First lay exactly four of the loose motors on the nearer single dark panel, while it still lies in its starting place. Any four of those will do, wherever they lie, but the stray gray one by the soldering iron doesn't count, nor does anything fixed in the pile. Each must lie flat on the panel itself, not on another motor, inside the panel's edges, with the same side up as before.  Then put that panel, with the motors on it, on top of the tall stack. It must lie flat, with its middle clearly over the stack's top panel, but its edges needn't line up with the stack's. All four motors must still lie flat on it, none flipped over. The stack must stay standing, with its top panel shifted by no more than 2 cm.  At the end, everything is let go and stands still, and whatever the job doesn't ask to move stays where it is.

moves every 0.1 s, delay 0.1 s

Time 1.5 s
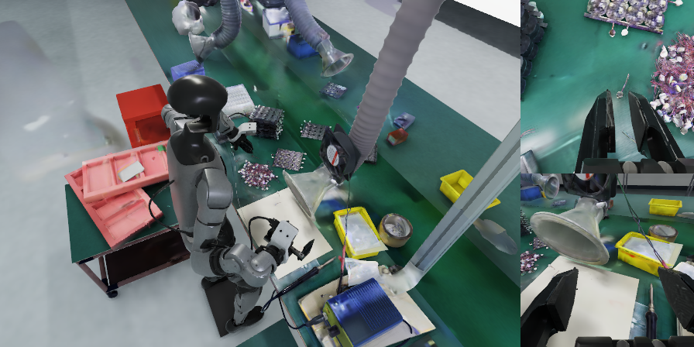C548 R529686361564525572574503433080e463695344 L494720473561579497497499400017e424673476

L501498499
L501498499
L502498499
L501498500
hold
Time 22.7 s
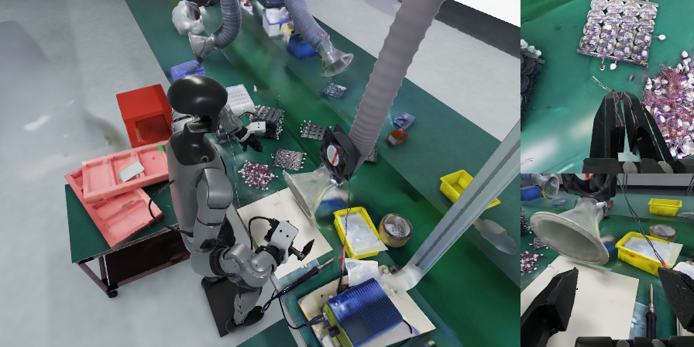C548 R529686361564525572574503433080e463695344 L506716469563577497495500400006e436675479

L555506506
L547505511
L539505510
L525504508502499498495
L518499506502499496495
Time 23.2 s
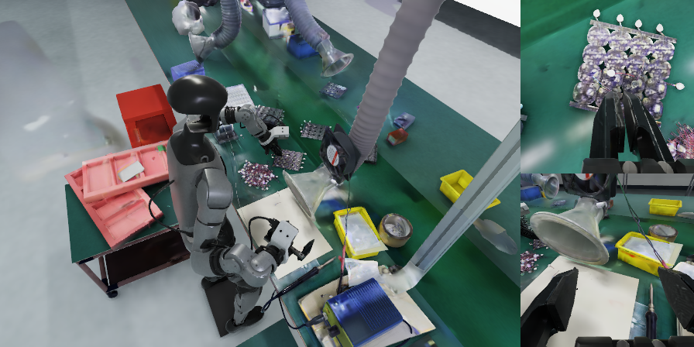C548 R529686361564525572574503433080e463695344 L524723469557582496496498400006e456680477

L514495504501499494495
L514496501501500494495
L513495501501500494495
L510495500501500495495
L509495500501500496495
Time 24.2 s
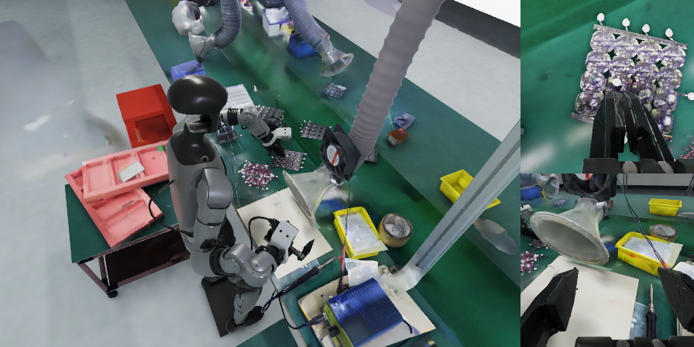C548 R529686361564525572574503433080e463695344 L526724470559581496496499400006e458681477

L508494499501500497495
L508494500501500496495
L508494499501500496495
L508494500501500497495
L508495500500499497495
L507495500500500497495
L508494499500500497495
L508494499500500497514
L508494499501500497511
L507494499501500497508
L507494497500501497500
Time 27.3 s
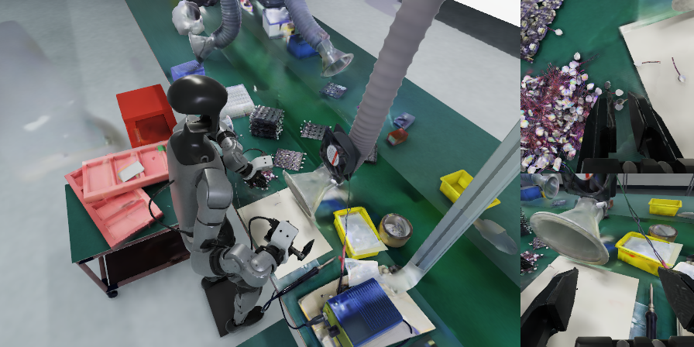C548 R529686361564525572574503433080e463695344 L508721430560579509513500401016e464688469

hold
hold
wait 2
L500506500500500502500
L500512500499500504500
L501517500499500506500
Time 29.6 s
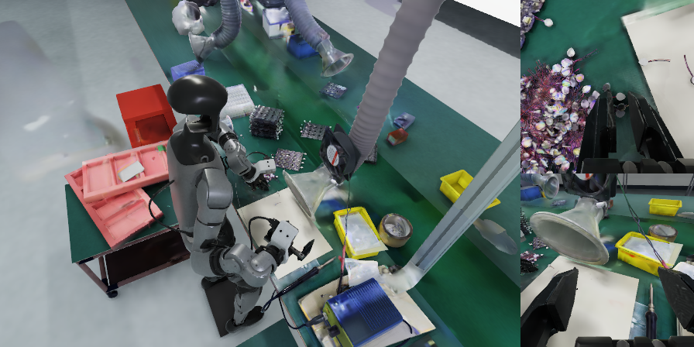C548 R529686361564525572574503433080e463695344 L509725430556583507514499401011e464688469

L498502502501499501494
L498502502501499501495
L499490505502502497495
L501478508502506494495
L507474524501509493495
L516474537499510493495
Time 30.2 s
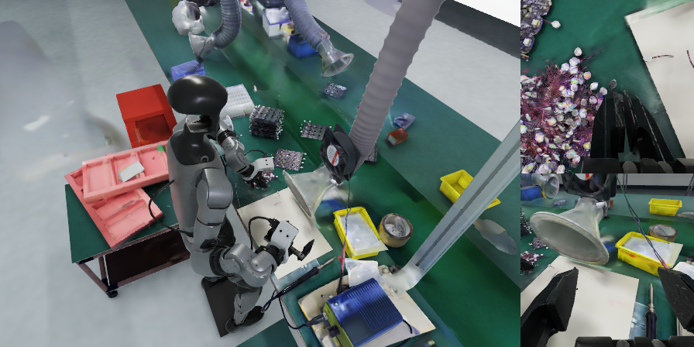C548 R529686361564525572574503433080e463695344 L508723433557582507510502401006e462686471

L522481548499509496495
L527485547497509498495
L532490550498506500495
L535493553499504502495
L533497545
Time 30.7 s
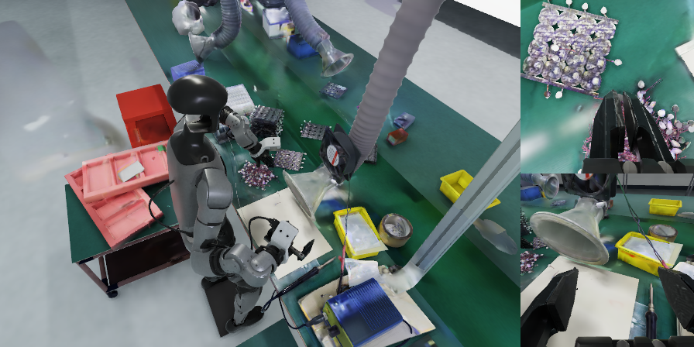C548 R529686361564525572574503433080e463695344 L516719453558582499498500400006e456671481

L527501541501501501495
L518502524
L513501515
L509501506501500496495e501508498
L509501503500500496495e500509498
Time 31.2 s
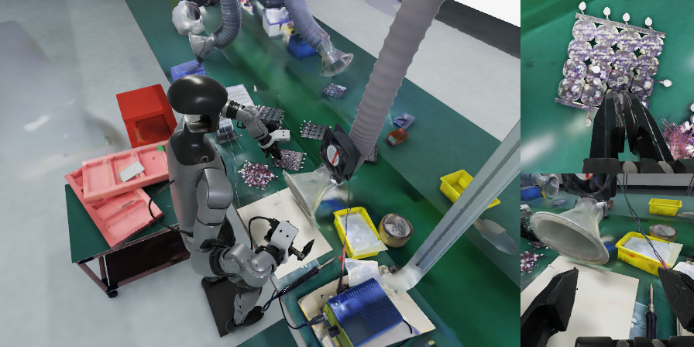C548 R529686361564525572574503433080e463695344 L522723465554584498496500400006e459669480

L510495504500499495495
L509493503501499496495
L508493502501499497495
L508493502501499497495
L508493502501499497495
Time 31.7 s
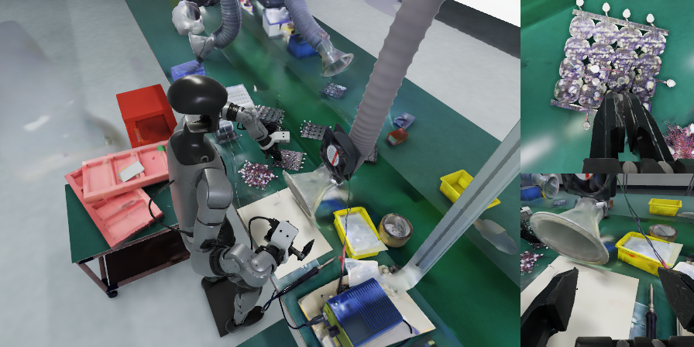C548 R529686361564525572574503433080e463695344 L523724465554584497496499400006e459672480

L508493502500500496495
L507493502500500497495
L508493502501499496495
L507493502501499497495
L508493502501499497495
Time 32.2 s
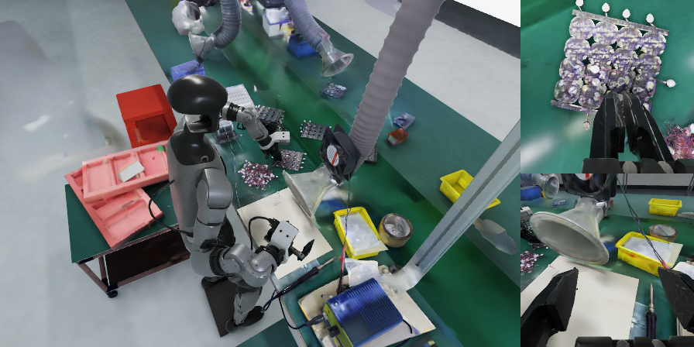C548 R529686361564525572574503433080e463695344 L523724465554584496495499400006e459672480

L507493502501499497495
L507493502500499497495
L507493502500499497495
L507493502500499497514
L507493502500499496512
L507493501500499497509
L507493499500500497500
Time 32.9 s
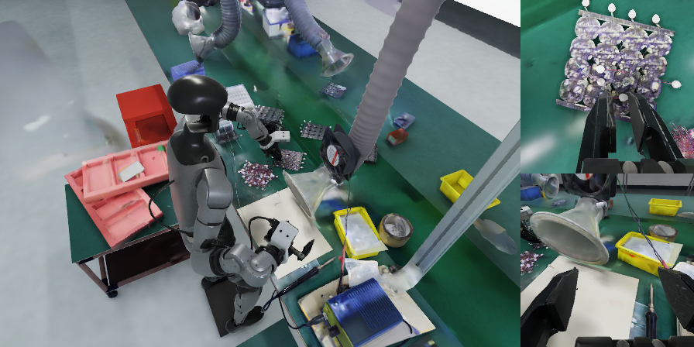C548 R529686361564525572574503433080e463695344 L523724466555584498497500400016e459671480

L509485499500501498500
L512476499
L525481497500506501500
L535491494500510504500
L542501496502512507500
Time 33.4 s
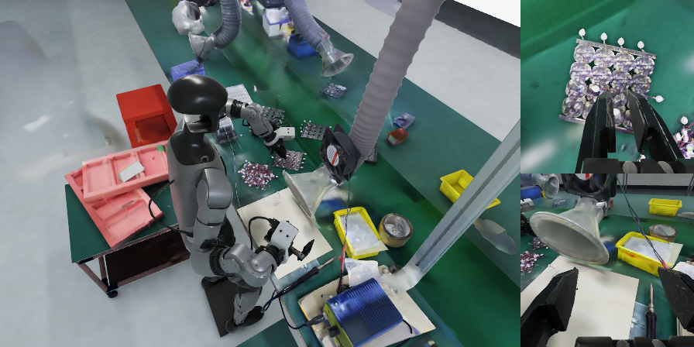C548 R529686361564525572574503433080e463695344 L530718463556583493491498400016e464669478

L539508503504511509500
L534507507505509508500
L530505508505507506500
L518502514504502503500
L508499518505499501500
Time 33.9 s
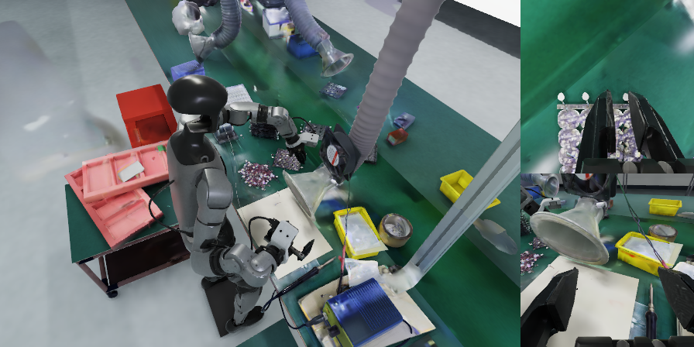C548 R529686361564525572574503433080e463695344 L546721458544588484473496404016e484665465

L502496514504499499500
L503495507503500499500
L503494505502500498500
L503495506503500498500
L503496503
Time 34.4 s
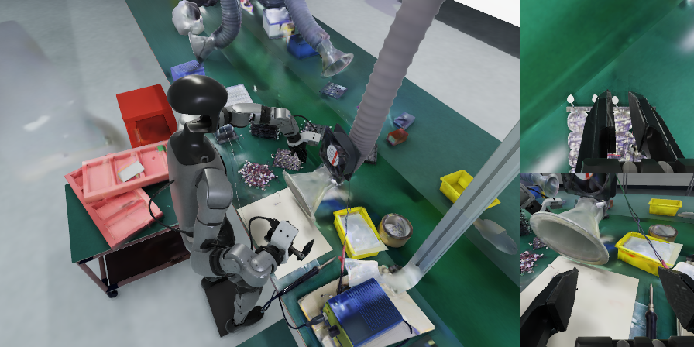C548 R529686361564525572574503433080e463695344 L547721461544589486474498404016e486665462

L502497501
L501498501
hold
hold
hold
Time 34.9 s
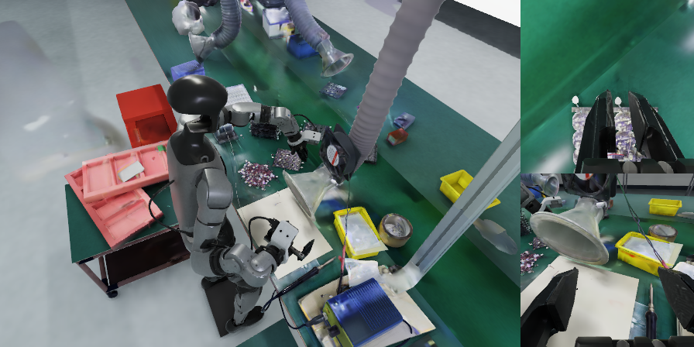C548 R529686361564525572574503433080e463695344 L547720461545588487473500404016e486664462

hold
L500500500500500501540
L500500500500500501540
L499501501500500501536
L499501500500500500517
L499501500500500500506
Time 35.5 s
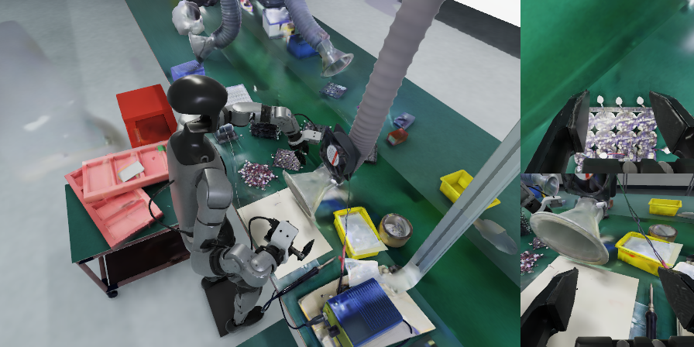C548 R529686361564525572574503433080e463695344 L547720461545589488473500404062e486664462

hold
hold
hold
L498505500500500502500
L497509501501500505500
L496512502502500506500
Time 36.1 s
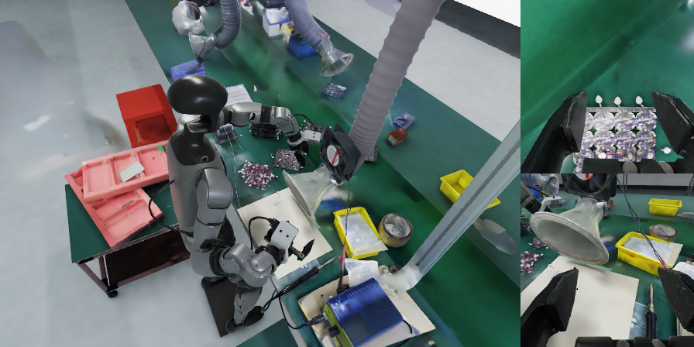C548 R529686361564525572574503433080e463695344 L547721461544589487473499404065e486664461

L495512504503500507500
L497509506503500506500
L497510507504499506500
L498505510504499503500
L496504508503499502500
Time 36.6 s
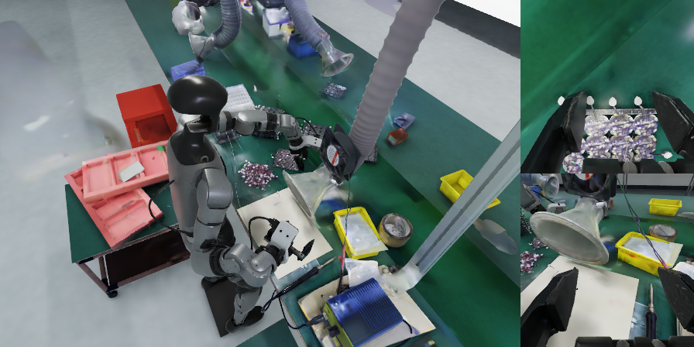C548 R529686361564525572574503433080e463695344 L546725460536593488473498404065e490666453

L496503507
L496503505
L497503504
L497503503
L497503503
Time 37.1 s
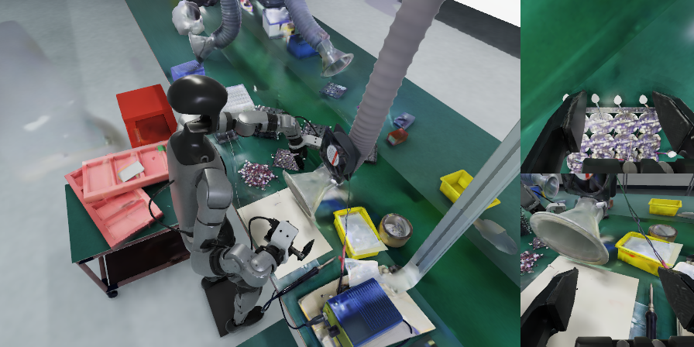C548 R529686361564525572574503433080e463695344 L546725461536593489474499404065e491666452

L497503502
L497503502
L498502501
L498502501
L498502500
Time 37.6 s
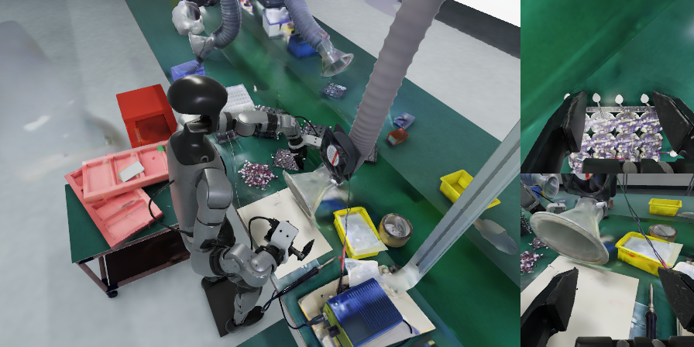C548 R529686361564525572574503433080e463695344 L546726461535593489473499404065e491666452

L498502500
L498502501
L498502500
L498502501
L499502501
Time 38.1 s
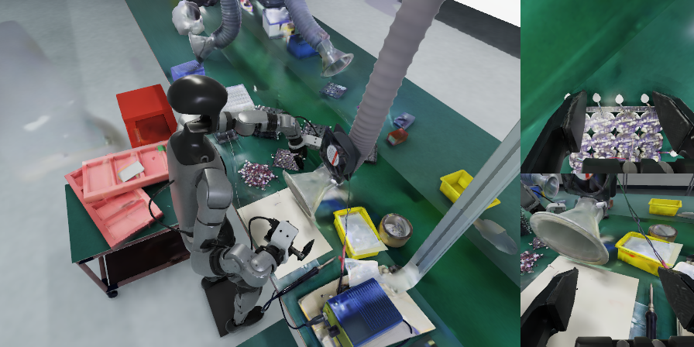C548 R529686361564525572574503433080e463695344 L546725461535593490473500404065e491666452

L498502501
L499502501
L499502500
L499502499
L499502499
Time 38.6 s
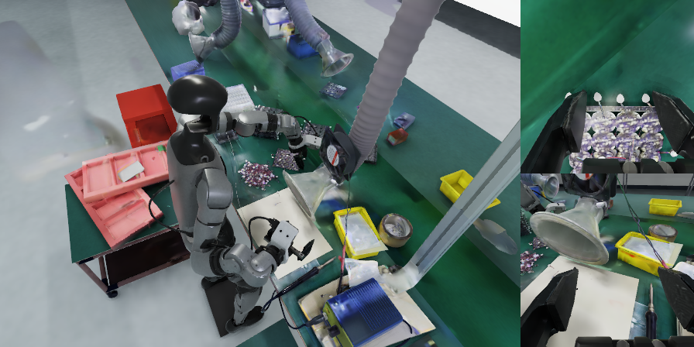C548 R529686361564525572574503433080e463695344 L546726462535593490474499403065e491666452

L499502499
L494502501501501502500
L490503501501502504500
L487503498500503505500
L486503500500502505500
L484504497500503506500
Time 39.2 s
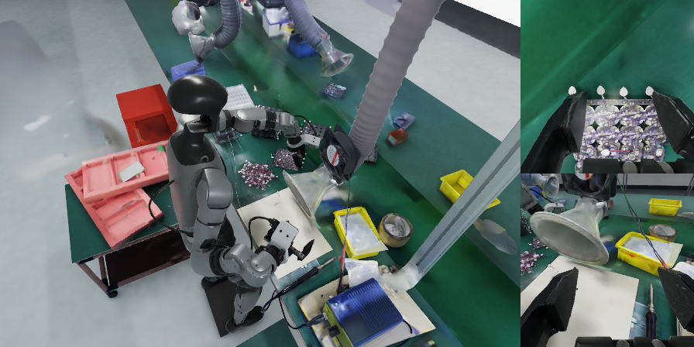C548 R529686361564525572574503433080e463695344 L543725463533594491471501404065e489665455

L483504500501503507500
L481505500501503509500
L481505501502504510500
L479505502502504511500
L478505503502503511500
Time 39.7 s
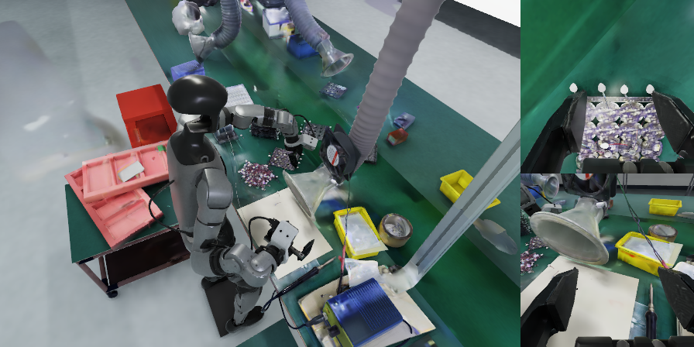C548 R529686361564525572574503433080e463695344 L539725463527596492466501406065e488664459

L478506504502502510500
L479506504502502509500
L478506505502500508500
L477507507502499508500
L477507506501498507500
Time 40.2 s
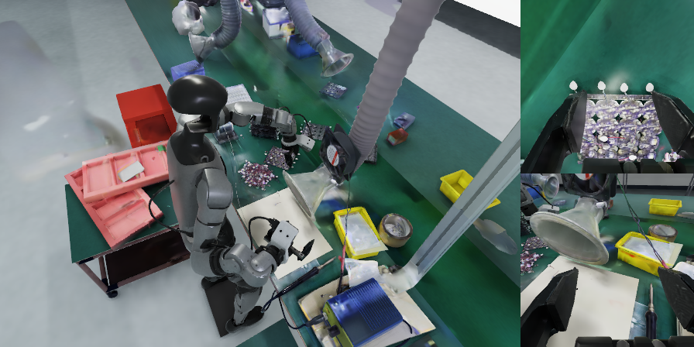C548 R529686361564525572574503433080e463695344 L535725464519598493460501408065e487662461

L477507507500497506500
L477507506500497505500
L477507507500496505500
L477507508500495505500
L477507508500494505500
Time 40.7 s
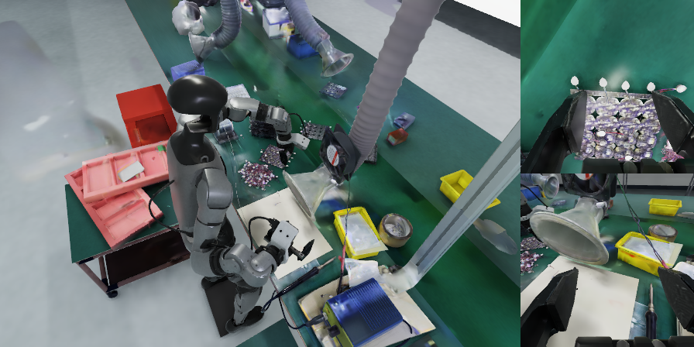C548 R529686361564525572574503433080e463695344 L530724466518598494461501408065e483662466

L477507507500494506500
L477507508501494506500
L481507507500495506500
L484507505500496506500
L486507504500497505500
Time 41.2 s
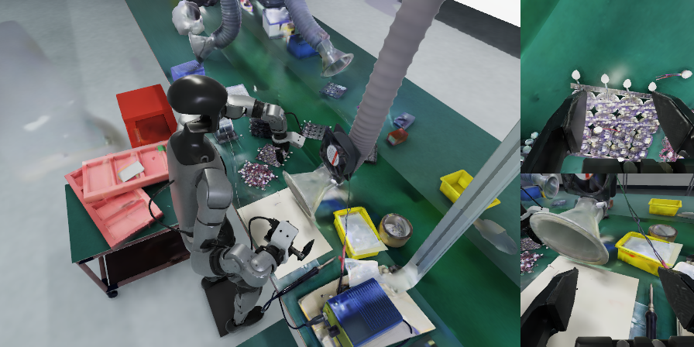C548 R529686361564525572574503433080e463695344 L526725468518598494465501406065e480662470

L486507504500497505500
L487507504500497505500
L487507504501497506500
L487507504501497506500
L487507504500497505500
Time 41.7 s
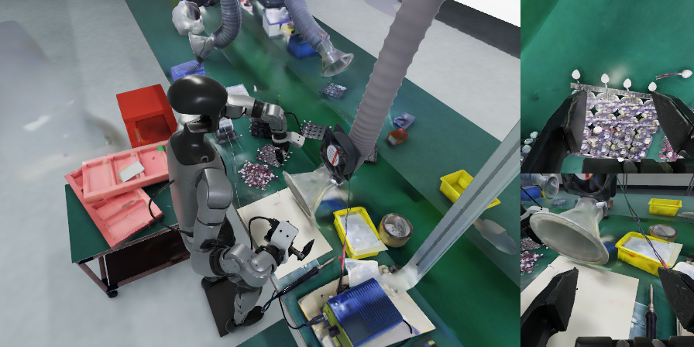C548 R529686361564525572574503433080e463695344 L526725468518598494466501406065e480662470

L487507504500497505500
L487507504500497505500
L487507504500497505500
L487507504500497505500
L487507503500497505500
L488507504500497505500
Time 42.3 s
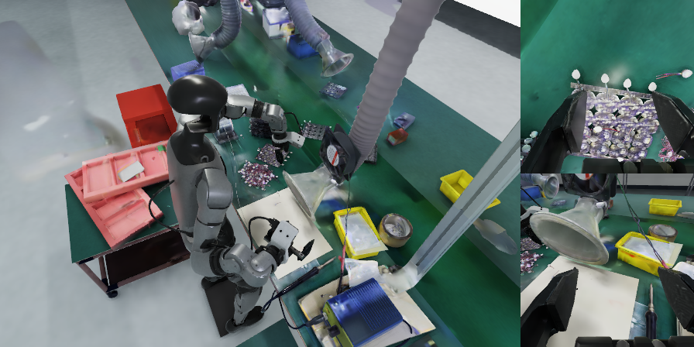C548 R529686361564525572574503433080e463695344 L526725468518598494466501406065e480662470

L491499502500498504500
L495490501500499502500
L488486503499498496500
L486482504496498488500
L483483500493498480500
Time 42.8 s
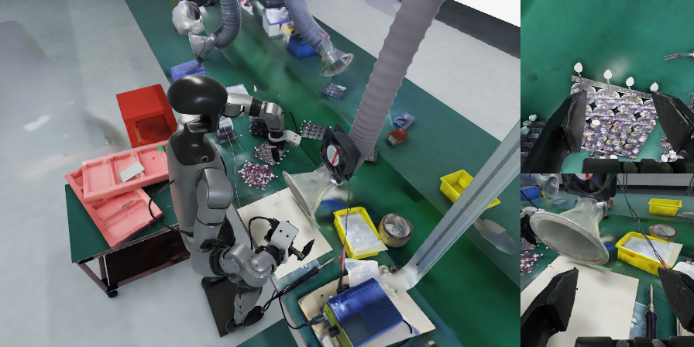C548 R529686361564525572574503433080e463695344 L519724472514599497470502405065e475661473

L484483494492499476500
L482483497492498474500
L484482497492498474500
L487482498493498475500
L490481499494498476500
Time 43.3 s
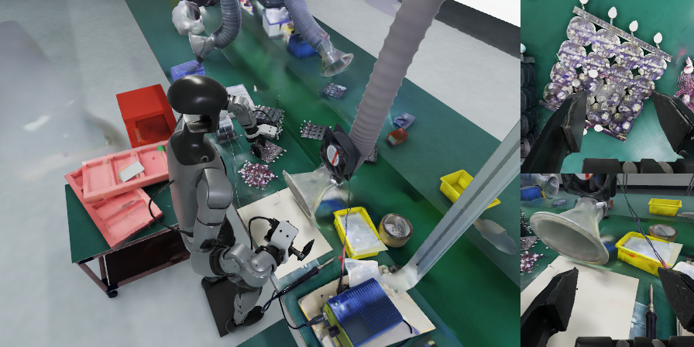C548 R529686361564525572574503433080e463695344 L503724477537592492478500402065e449661483

L503481497496500481500
L514481495498502486500
L517485495500503491500
L512487498501502494500
L512488499501501494500
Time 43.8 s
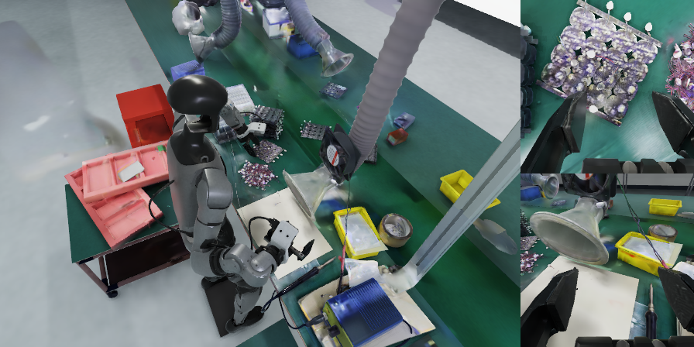C548 R529686361564525572574503433080e463695344 L499723476550586488480498402065e439657482

L511488500500501494500
L509490500500501495500
L506493501500500497500
L502497501
L501498501
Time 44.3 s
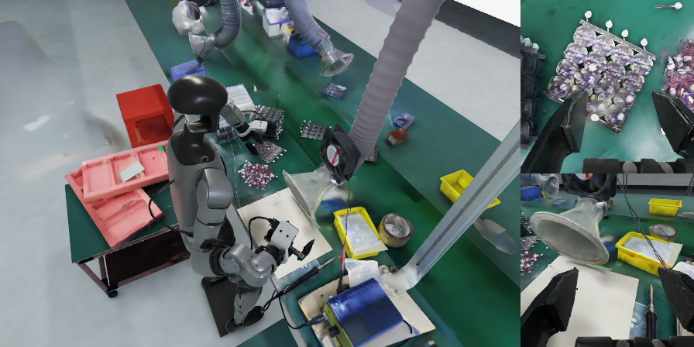C548 R529686361564525572574503433080e463695344 L502720476554583488479499402065e439657482

hold
hold
hold
L500500501500500500460
L500500500500500500460
L496501506500498500465
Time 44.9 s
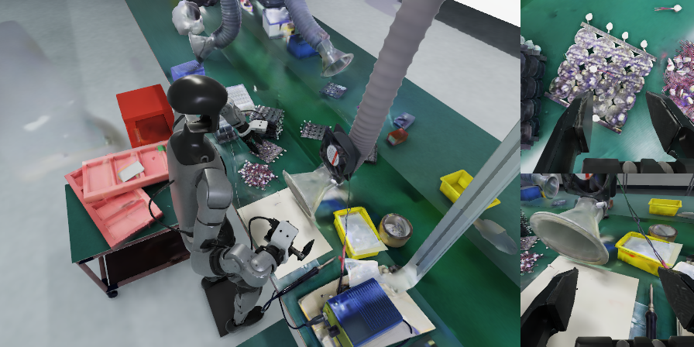C548 R529686361564525572574503433080e463695344 L502720476554583488479499402043e438657482

L492502511500496500484
L490504514500495500494
L489505513500494500500
L488506513499494501500
L488506513499494501500
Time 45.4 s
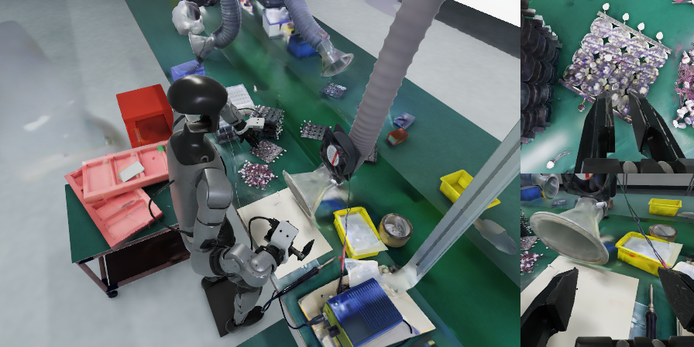C548 R529686361564525572574503433080e463695344 L499720481555583492485501401017e436655482

L492505508499496501500
L494504503
L496503500
L496504500
L497504499
